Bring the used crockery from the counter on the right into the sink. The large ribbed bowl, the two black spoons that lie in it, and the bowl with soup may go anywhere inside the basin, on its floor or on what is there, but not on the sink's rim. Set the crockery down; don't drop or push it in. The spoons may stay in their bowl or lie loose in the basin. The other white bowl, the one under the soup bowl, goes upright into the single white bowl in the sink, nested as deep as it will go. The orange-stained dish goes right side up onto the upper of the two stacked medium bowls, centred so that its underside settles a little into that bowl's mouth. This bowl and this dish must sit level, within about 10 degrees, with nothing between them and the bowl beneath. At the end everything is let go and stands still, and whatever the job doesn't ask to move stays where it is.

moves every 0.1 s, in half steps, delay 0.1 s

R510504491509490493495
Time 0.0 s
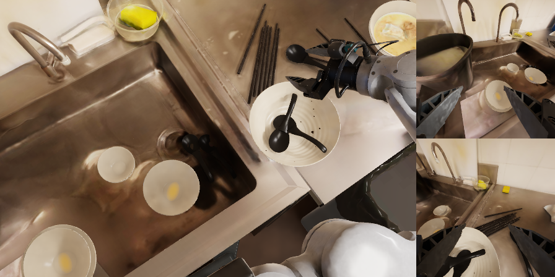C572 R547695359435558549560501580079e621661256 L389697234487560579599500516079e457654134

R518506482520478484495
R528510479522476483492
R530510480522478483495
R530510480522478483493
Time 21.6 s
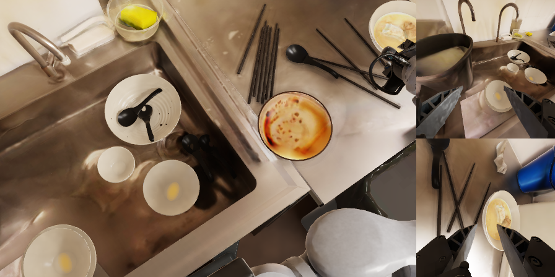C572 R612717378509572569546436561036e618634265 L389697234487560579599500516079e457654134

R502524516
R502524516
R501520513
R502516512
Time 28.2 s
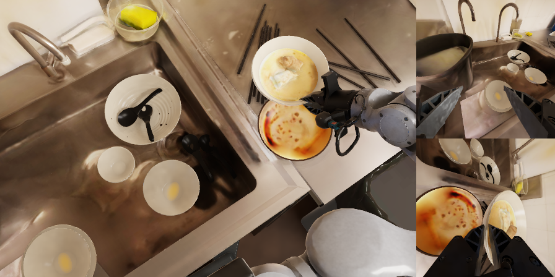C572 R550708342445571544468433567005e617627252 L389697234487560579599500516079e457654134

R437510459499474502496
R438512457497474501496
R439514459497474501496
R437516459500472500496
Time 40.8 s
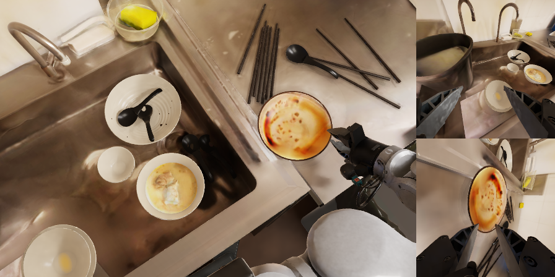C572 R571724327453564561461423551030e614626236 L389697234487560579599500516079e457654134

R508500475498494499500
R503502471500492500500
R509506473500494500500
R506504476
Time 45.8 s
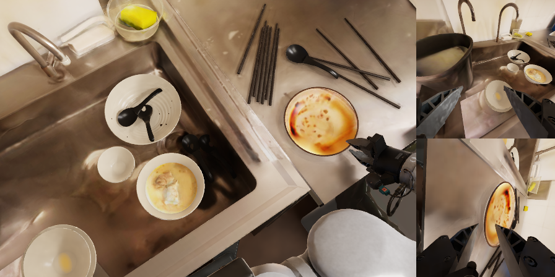C572 R583731324448565556456424547030e615629239 L389697234487560579599500516079e457654134

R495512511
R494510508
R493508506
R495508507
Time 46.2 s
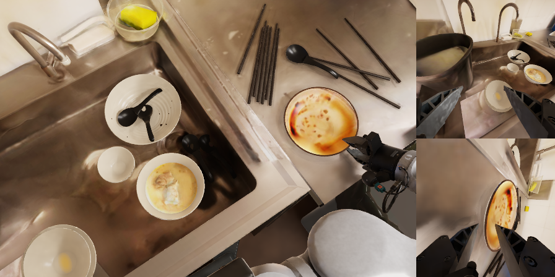C572 R582733326448565556456424547030e617631241 L389697234487560579599500516079e457654134

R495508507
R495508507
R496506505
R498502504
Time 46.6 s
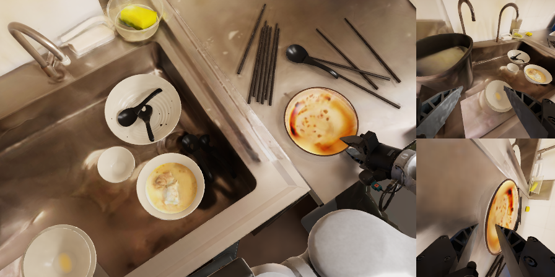C572 R581735327448564556456424547030e617632242 L389697234487560579599500516079e457654134

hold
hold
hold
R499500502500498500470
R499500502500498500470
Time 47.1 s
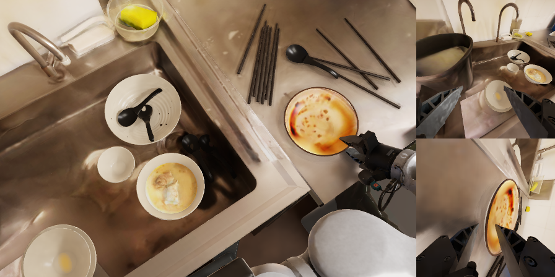C572 R581735327448565556456424547023e617632243 L389697234487560579599500516079e457654134

R500500500502500501485
hold
hold
hold
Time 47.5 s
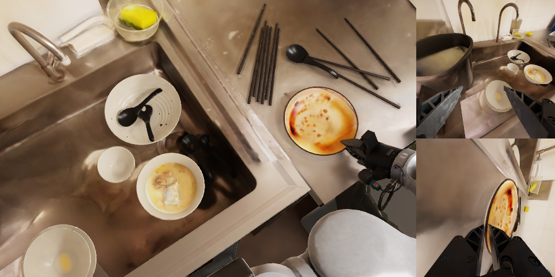C572 R580735327447564556456423546004e617632243 L389697234487560579599500516079e457654134

R503492499
R503482499501500503497
R501464498506500507497
R501454498508500508498
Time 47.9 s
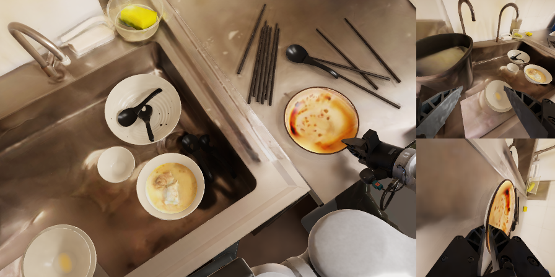C572 R581732327446563557457422546003e617631241 L389697234487560579599500516079e457654134

R498446504510500508498
R498446504510500508498
R499466502507500505498
R497486501
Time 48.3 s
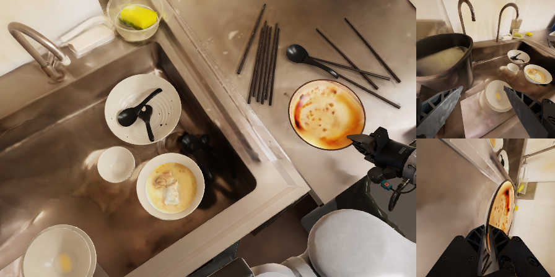C572 R581723327443557560461418541003e615629236 L389697234487560579599500516079e457654134

R496496500
R495496502
R497496503
R497496503
R497496503
R497496503
R497496503
R497496503
R497496501
hold
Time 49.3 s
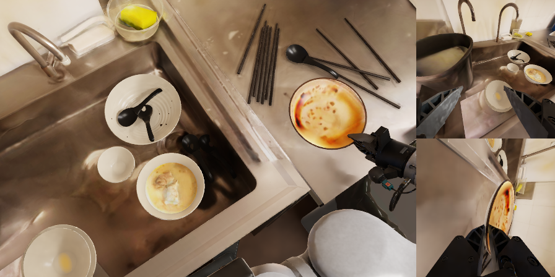C572 R581722327443556560461417541003e615628236 L389697234487560579599500516079e457654134

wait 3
R472494490500490500498
R442490482500482500498
R429488479500478500498
R457494484500486500498
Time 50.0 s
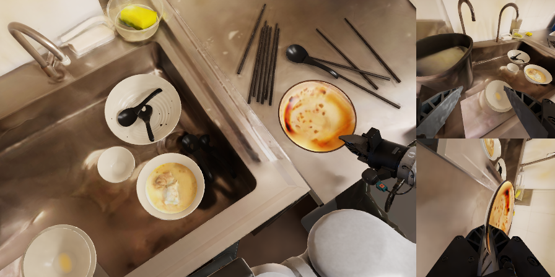C572 R573721325438556555458417537003e614628236 L389697234487560579599500516079e457654134

R457496484500486500498
R440498482501480498498
R425496477500476500498
R453498487500486500498
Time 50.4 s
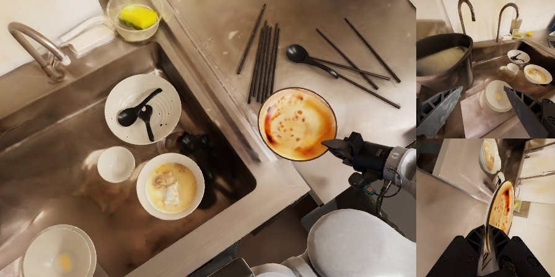C572 R562720321432556547454417531003e615627237 L389697234487560579599500516079e457654134

R454502485500486500498
R441504480500482500498
R425502477500478500498
R453502487500486500498
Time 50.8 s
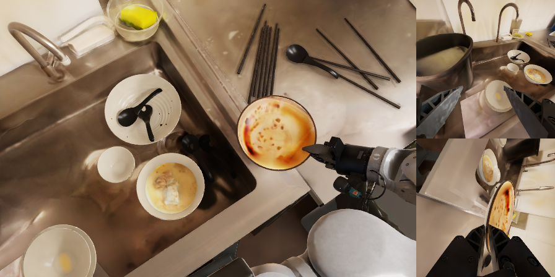C572 R551720318427556539450417526003e616628240 L389697234487560579599500516079e457654134

R452502484500484500498
R440506482500480500498
R425506477500478500498
R452504486500486500498
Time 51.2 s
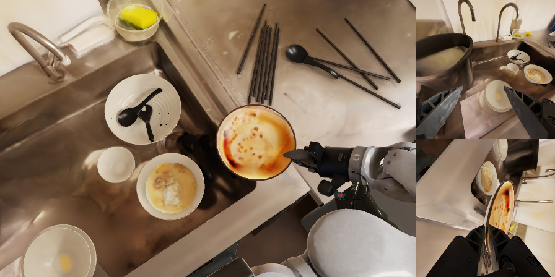C572 R540721314423556530447417520003e617630245 L389697234487560579599500516079e457654134

R450502484501484503498
R440508482502480501498
R425508477500478500498
R450504485500486500498
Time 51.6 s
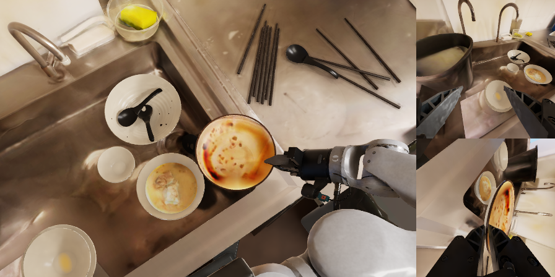C572 R530722311420557521445418513003e619634253 L389697234487560579599500516079e457654134

R449502483501484503498
R439508481502480501498
R426508475502476501498
R450502484500486500498
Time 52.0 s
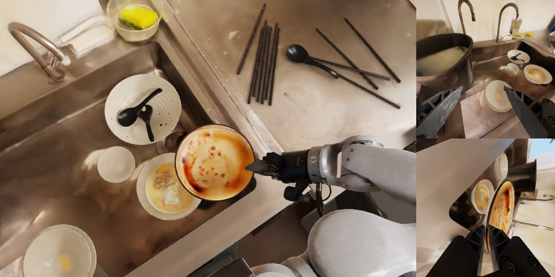C572 R519724307418557511444418506003e620639262 L389697234487560579599500516079e457654134

R450502484499486502498
R439508481502482501498
R426510475502478501498
R450504484499484502498
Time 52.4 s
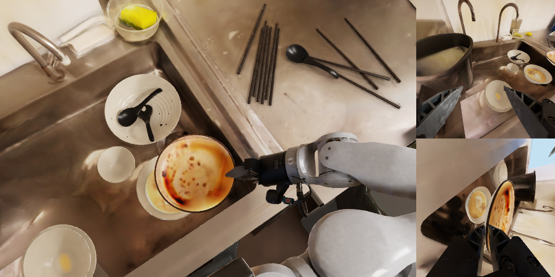C572 R507725304418557502443418499003e618644274 L389697234487560579599500516079e457654134

R452504486499484502498
R442510484501482498498
R428508476502478501498
R450502484501486503498
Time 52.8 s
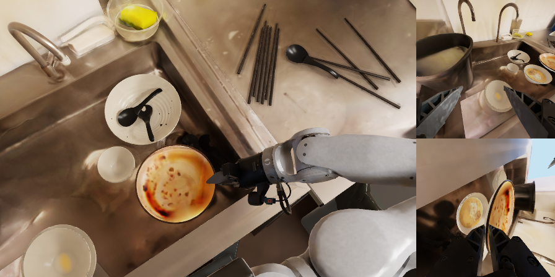C572 R497727300418557492443418493003e614651286 L389697234487560579599500516079e457654134

R452504484502486501498
R440510483503482499498
R425508477500478500498
R450504484499486502498
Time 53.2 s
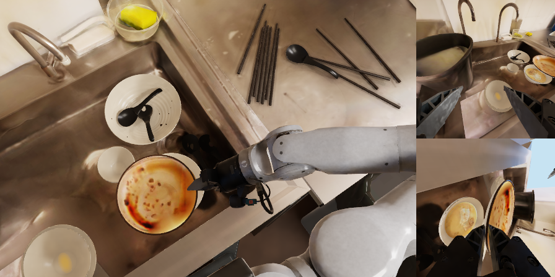C572 R486728296420557483444418487003e607657297 L389697234487560579599500516079e457654134

R452504484501486503498
R440510482503482499498
R428508476502478501498
R451502482501484503498
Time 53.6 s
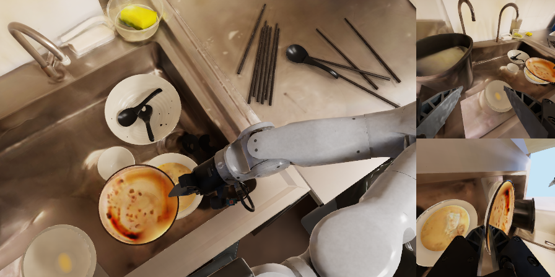C572 R475730293422557474446418480003e597662307 L389697234487560579599500516079e457654134

R452506484500486500498
R440512482501484498498
R428510476502480501498
R451504482502486501498
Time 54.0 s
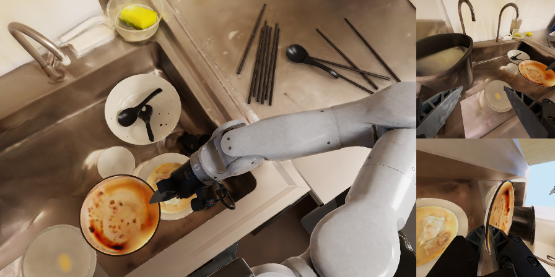C572 R464732289425557466449418475003e585667315 L389697234487560579599500516079e457654134

R452506484502486501498
R440512482500482500498
R428512476502480501498
R450506484502486501498e436502519
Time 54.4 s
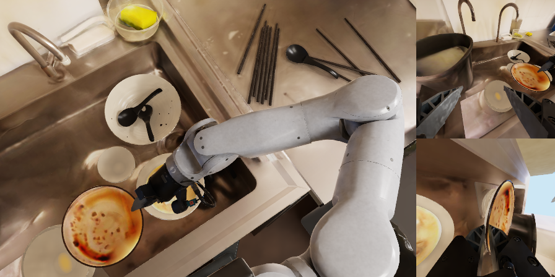C572 R453734285430557458452418469003e572670320 L389697234487560579599500516079e457654134

R452508484502486501498e436502514
R442516482503484499498
R430518475502480501498
R453510483500486500498
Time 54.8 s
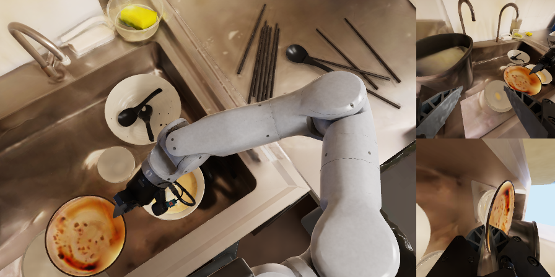C572 R443736282435557450456418463003e558672323 L389697234487560579599500516079e457654134

R452514484500488500498
R442520482502484501498
R436522477502482501498
R454514481500488500498
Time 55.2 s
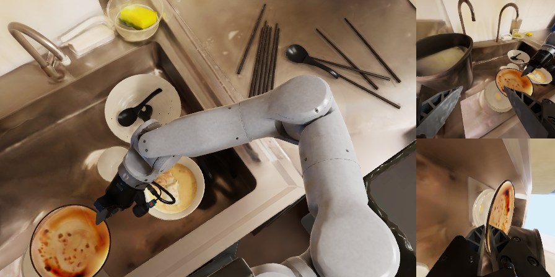C572 R433740279441557444460418459003e544675322 L389697234487560579599500516079e457654134

R462514486500490500498
R466518488500490500498
R468518489502492501498
R474514489500492500498
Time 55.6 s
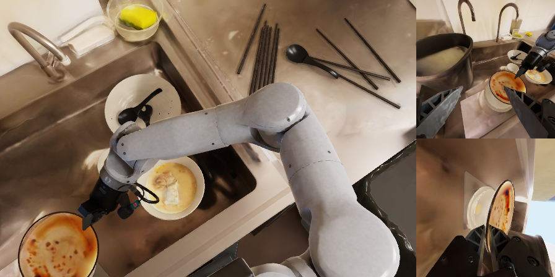C572 R425743276445557440463418456003e533677320 L389697234487560579599500516079e457654134

R480512492501494498498
R483510495
R488508493500496500498
R489508495e476490494
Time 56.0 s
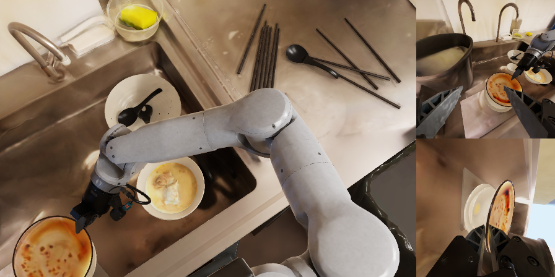C572 R421745275447557438465418455003e527678318 L389697234487560579599500516079e457654134

R489508495500496500498e477488497
R489506500
R489504500
R492504499503498499498
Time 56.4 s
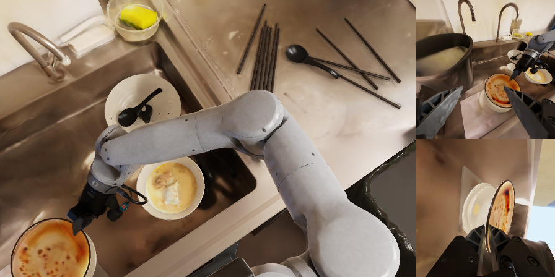C572 R420746274448557436466418454003e524677317 L389697234487560579599500516079e457654134

R496504498
hold
hold
hold
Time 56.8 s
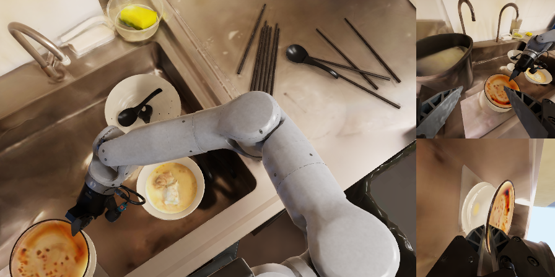C572 R419746273449558436466418454003e522677316 L389697234487560579599500516079e457654134

R496516498500496500498
R495528496500492500498
R496524494
R496520494
R499520497
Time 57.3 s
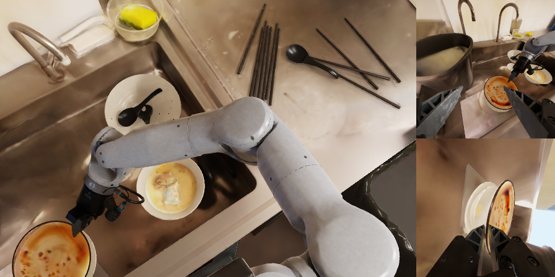C572 R418750273451558435468418452003e520679314 L389697234487560579599500516079e457654134

R501520498e489496495
R501516498e488492497
R499512502
R497510501
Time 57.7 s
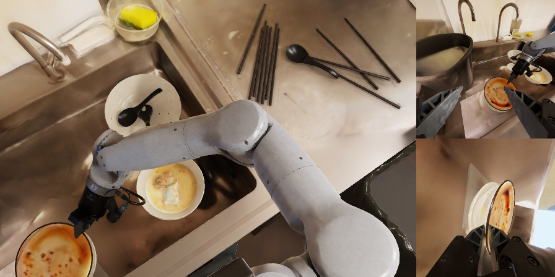C572 R418754273451558434468418452003e518679313 L389697234487560579599500516079e457654134

R498508499
R499510497
R498510499
R500508500e492492499
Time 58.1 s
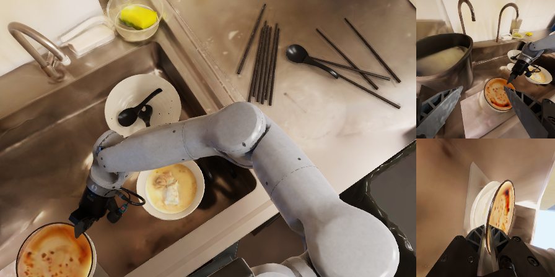C572 R418755273451558434468418452003e517679312 L389697234487560579599500516079e457654134

R501504498e493490501
hold
hold
hold
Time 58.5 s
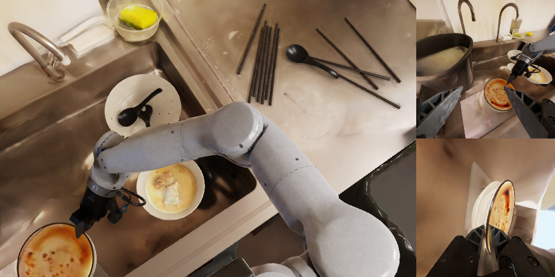C572 R418756273451558434468418452003e516679312 L389697234487560579599500516079e457654134

hold
R500500500499500502514
R499500502499500502508
R506502507502500501510
R511504511503500499505
